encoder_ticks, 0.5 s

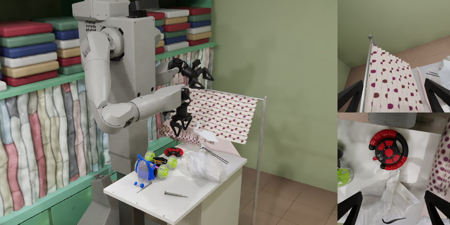R joints -46 -34 78 118 36 15 92, 353 13 147, -4 2 -100, -7 100 3, 89. L joints -28 -6 0 -152 -40 46 33, 393 212 368, 94 -1 -34, -12 -94 -32, 89. Camera 1270 -1450 882, -53 78 -34, 83 56 0
1525,1656,2941,3386,2458,2224,3094,89,1728,1978,2050,315,1596,2573,2419,89

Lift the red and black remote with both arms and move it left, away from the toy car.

1500,1662,3045,3326,2532,2284,2998,89,1728,1978,2050,315,1596,2573,2419,89
